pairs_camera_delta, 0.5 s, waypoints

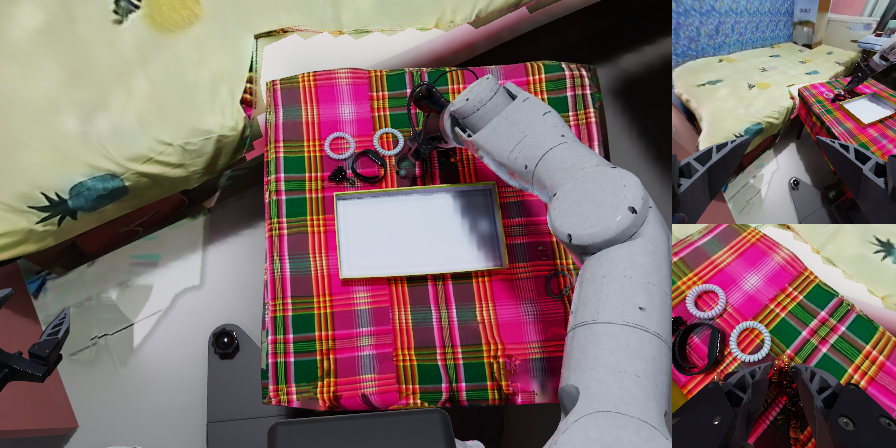R 155 -159 1231, -29 -3 96, 70 -69 19, 29. L -401 110 912, 27 -59 76, 95 29 -11, 79. Camera 1169, 0 -27 -96

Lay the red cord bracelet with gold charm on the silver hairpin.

R: position x=+2 y=-4 z=-23 rotation rx=-0.2 ry=+0.1 rz=+0.1 grip=+2
